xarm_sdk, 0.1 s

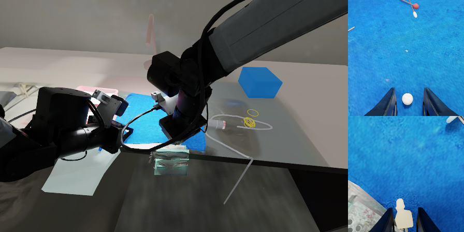R 264 -27 17, 19 14 -97, 59 -81 0, 23. L 304 125 17, 71 -42 -56, -51 -86 0, 27. Camera 0 -3 339, 75 -3 -67, -3 -100 2
right.set_servo_cartesian([263.6, -26.6, 16.9, -179.8, -13.6, 35.8])
right.set_gripper_position(202)
left.set_servo_cartesian([303.7, 125.5, 17.2, 179.9, -55.7, -30.3])
left.set_gripper_position(234)

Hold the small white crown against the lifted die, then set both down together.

right.set_servo_cartesian([263.7, -26.5, 16.6, -179.8, -13.7, 35.8])
right.set_gripper_position(198)
left.set_servo_cartesian([303.8, 125.3, 17.4, 179.9, -55.8, -30.3])
left.set_gripper_position(233)
